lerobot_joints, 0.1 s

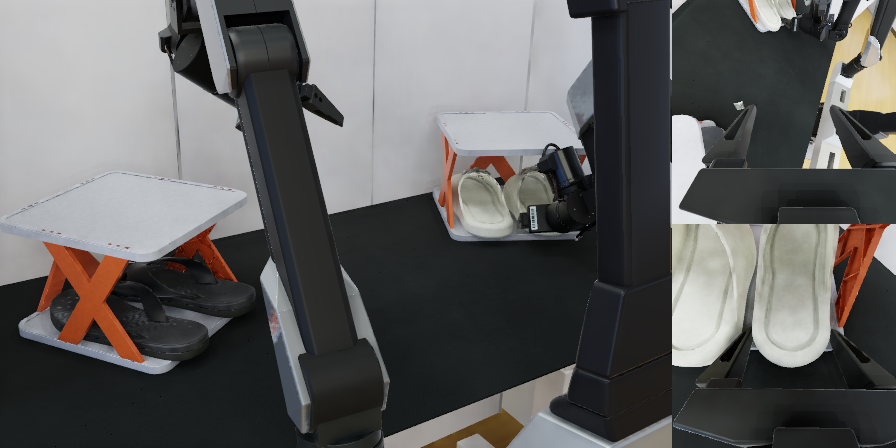R joints 7 131 -21 -85 -32 18, 402 -364 27, 75 -42 -52, -48 -88 2, 94. L joints -8 111 -112 69 -51 44, 355 150 290, 1 -80 -59, -84 -32 43, 93. Camera -490 621 553, 79 -48 -38, -52 -85 -1
{"right_j1.pos": 7.1, "right_j2.pos": 131.1, "right_j3.pos": -21.5, "right_j4.pos": -85.1, "right_j5.pos": -32.2, "right_j6.pos": 17.6, "right_grip.pos": 99, "left_j1.pos": -8.2, "left_j2.pos": 111.2, "left_j3.pos": -111.9, "left_j4.pos": 69.0, "left_j5.pos": -51.3, "left_j6.pos": 44.2, "left_grip.pos": 99}

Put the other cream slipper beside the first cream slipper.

{"right_j1.pos": 8.4, "right_j2.pos": 127.8, "right_j3.pos": -19.3, "right_j4.pos": -82.9, "right_j5.pos": -33.0, "right_j6.pos": 18.9, "right_grip.pos": 100, "left_j1.pos": -8.2, "left_j2.pos": 111.2, "left_j3.pos": -111.9, "left_j4.pos": 69.0, "left_j5.pos": -51.3, "left_j6.pos": 44.2, "left_grip.pos": 100}
